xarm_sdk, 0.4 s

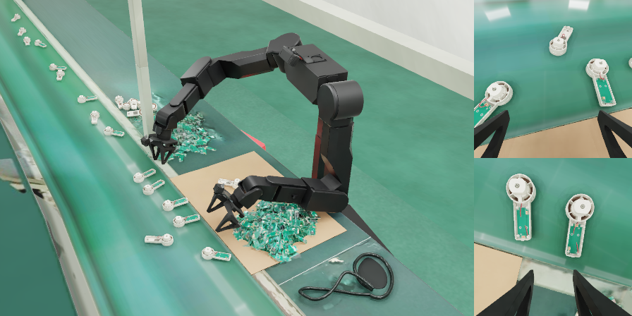R 544 -172 74, 27 16 -95, 50 -87 0, 42. L 449 226 66, 80 -2 -60, -2 -100 1, 99. Camera 823 1487 1213, -28 -78 -56, -94 34 0
right.set_servo_cartesian([544.2, -172.4, 73.8, -179.8, -18.4, 29.6])
right.set_gripper_position(361)
left.set_servo_cartesian([448.5, 226.0, 66.4, 179.0, -53.2, -0.1])
left.set_gripper_position(842)

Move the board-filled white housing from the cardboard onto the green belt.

right.set_servo_cartesian([545.5, -175.7, 86.8, -180.2, -19.6, 29.6])
right.set_gripper_position(372)
